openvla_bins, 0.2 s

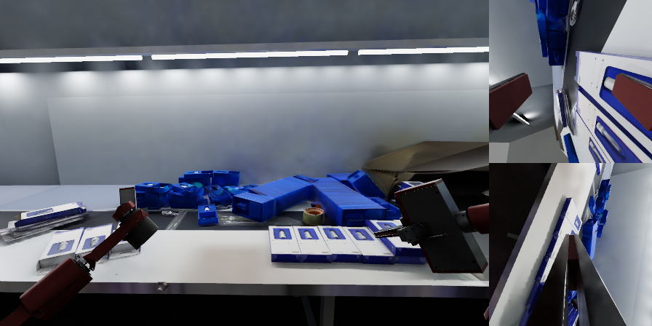R 313 160 529, -50 37 78, -30 -92 24, 0. L -410 188 848, -37 23 90, 16 97 -18, 91. Base. Camera 432, -1 -98 -18

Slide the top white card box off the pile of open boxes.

128 128 128 128 128 128 0 128 129 128 128 128 128 255 128 128 128
